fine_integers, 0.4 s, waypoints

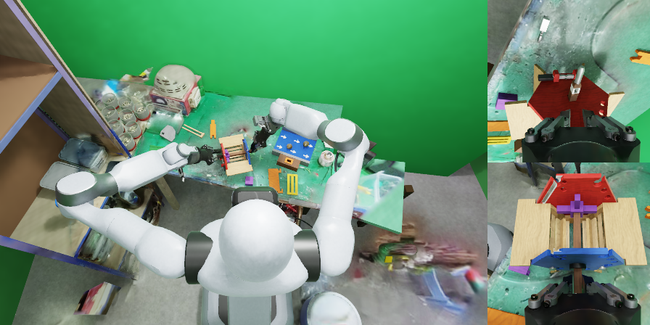R 560 -34 98, -9 40 -91, 98 21 0, 15. L 525 116 132, 45 -53 -72, 88 41 25, 19. Camera -128 30 1247, 48 -2 -88, -2 -100 1
56003,-3365,9801,-17535,-21745,-3715,1486,52455,11600,13218,13815,19499,-2373,1916

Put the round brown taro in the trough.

56188,-3409,9731,-17539,-21751,-3691,2696,51367,13186,15283,13820,19502,-2348,1958
